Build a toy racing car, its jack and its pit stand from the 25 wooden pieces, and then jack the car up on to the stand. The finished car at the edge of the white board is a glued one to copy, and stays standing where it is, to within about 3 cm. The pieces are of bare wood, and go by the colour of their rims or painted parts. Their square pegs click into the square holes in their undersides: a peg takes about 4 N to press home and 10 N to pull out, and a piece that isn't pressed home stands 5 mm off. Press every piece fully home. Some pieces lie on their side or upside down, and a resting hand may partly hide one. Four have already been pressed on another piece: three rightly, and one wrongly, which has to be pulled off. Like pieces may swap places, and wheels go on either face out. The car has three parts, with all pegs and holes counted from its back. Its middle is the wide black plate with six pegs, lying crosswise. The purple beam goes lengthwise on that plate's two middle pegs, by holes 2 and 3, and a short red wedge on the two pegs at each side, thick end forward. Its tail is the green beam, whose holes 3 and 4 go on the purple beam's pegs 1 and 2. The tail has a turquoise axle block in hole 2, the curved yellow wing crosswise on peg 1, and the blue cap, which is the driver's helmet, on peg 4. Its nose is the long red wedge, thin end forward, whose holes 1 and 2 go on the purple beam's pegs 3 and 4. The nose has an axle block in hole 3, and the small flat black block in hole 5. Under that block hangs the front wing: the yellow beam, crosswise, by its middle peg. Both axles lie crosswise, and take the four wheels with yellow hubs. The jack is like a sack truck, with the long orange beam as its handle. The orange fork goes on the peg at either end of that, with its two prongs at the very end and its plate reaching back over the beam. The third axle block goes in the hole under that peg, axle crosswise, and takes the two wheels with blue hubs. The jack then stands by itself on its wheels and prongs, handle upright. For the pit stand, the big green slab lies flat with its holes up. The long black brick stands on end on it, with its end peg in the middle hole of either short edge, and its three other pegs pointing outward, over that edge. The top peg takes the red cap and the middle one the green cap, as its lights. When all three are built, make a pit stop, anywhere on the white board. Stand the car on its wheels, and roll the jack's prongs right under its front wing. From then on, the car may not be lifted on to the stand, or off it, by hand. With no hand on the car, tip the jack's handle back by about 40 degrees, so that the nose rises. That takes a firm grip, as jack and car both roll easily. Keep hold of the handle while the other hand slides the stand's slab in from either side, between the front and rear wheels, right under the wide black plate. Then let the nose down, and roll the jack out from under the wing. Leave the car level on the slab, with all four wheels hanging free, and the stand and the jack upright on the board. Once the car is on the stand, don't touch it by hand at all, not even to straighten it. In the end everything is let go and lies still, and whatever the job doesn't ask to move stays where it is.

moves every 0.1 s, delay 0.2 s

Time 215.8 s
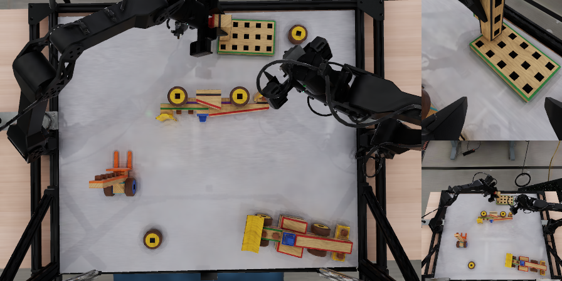C589 R539685300455574550572497570065 L511696325572570498497501400032

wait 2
L500504499
L500507500
L498510499500500499490
L496512499500500497490
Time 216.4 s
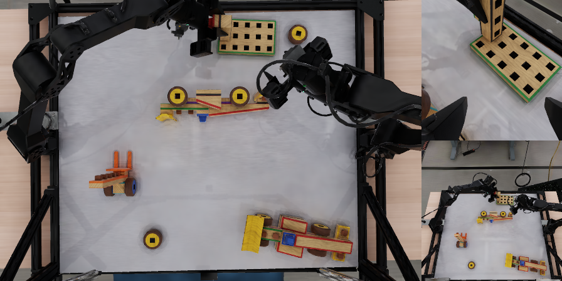C589 R539685300455574550571497570065 L511696325572569499497501400032

L498511499499500502490
L501507498499500508490
L501504499500500505490
L498504499500500499490
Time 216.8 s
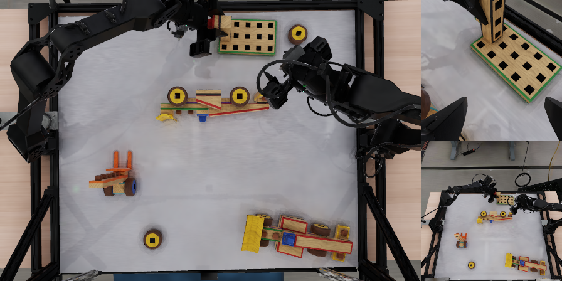C589 R539685300455574550571497570065 L511697325572570498497501400032

L498501499
L501496499
L501497500
hold
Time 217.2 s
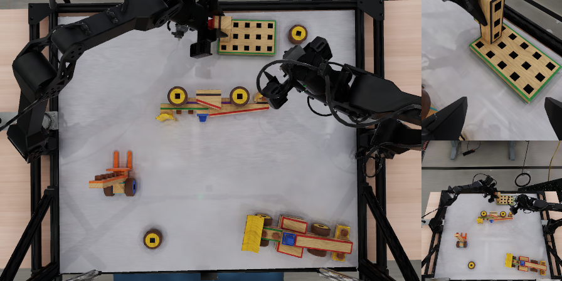C589 R539685300455574550571497570065 L511697325572570498497501400031

hold
hold
L500501500500500499490
L500501499
L498504499500499496490
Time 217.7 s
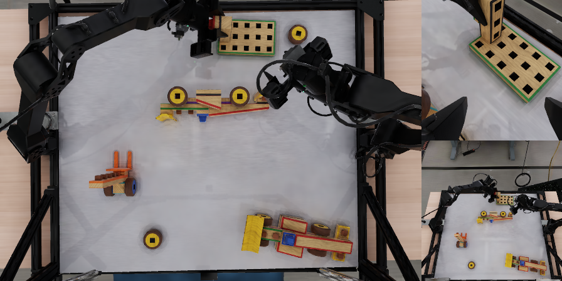C589 R539685300455574550571497570065 L511697325572570498497501400032

L495510499499499494490
L499508499499500501490
L504506499500500510490
L500504498500500502490
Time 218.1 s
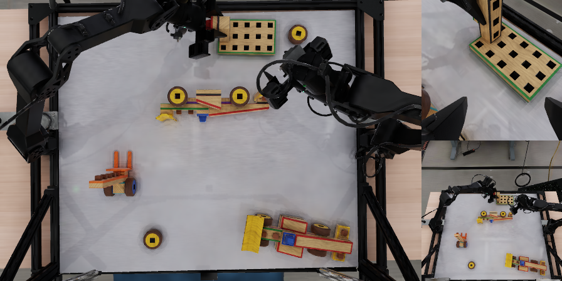C589 R539685300455574550571497570065 L511697325576565499498500400032

L493505499499500488490
L498505499500501499490
L505506499500500517490
L502504499501500511490
